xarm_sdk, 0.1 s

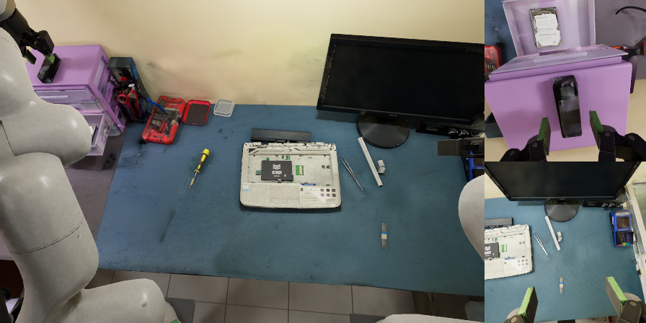R 349 -361 412, 50 -1 -87, 3 -100 2, 88. L 658 685 322, 7 0 -100, -4 100 0, 55. Camera -3 -5 983, 47 10 -88, 9 -99 -7
right.set_servo_cartesian([349.4, -361.0, 411.9, 178.5, -29.7, 2.4])
right.set_gripper_position(850)
left.set_servo_cartesian([657.6, 684.6, 322.1, -179.9, 4.0, -177.5])
left.set_gripper_position(530)

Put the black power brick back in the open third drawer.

left.set_servo_cartesian([658.6, 685.3, 310.4, -180.0, 3.9, -177.4])
left.set_gripper_position(535)
